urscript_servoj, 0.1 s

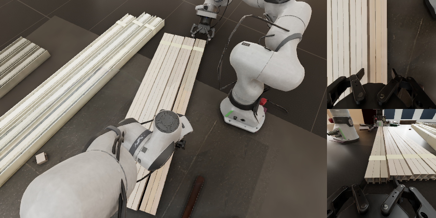R joints 89 -79 -120 -79 -30 82 -133, 388 -763 15, -21 78 -59, 96 27 1, 88. L joints -41 22 -30 -131 27 156 -19, 168 -87 69, 4 -13 -99, -96 -29 -1, 88. Camera 39 135 886, 27 -38 -88, -82 -57 0
servoj([1.5537, -1.3765, -2.1027, -1.3785, -0.5155, 1.4244, -2.3267]) # right
rq_move(1) # right
servoj([-0.7112, 0.3840, -0.5171, -2.2910, 0.4636, 2.7262, -0.3372]) # left
rq_move(0) # left

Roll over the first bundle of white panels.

servoj([1.5063, -1.3433, -2.0920, -1.4871, -0.5079, 1.4377, -2.3132]) # right
rq_move(2) # right
servoj([-0.7121, 0.3869, -0.5123, -2.3005, 0.4691, 2.7384, -0.3435]) # left
rq_move(1) # left
